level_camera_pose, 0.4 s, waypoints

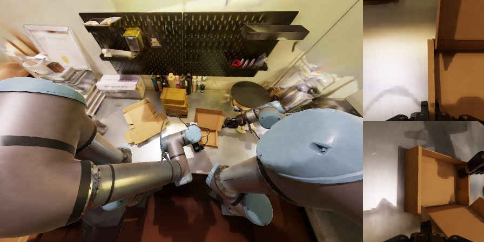R 280 658 327, -66 75 4, -74 -66 12, 0. L 59 721 255, 4 97 26, 99 0 -16, 8. Camera 748, -2 87 50, 100 2 0
R570665332434575504426434512000 L515680314504597526599500484008

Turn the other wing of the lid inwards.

R565663330441581503420441513000 L515680314504597525599500484000
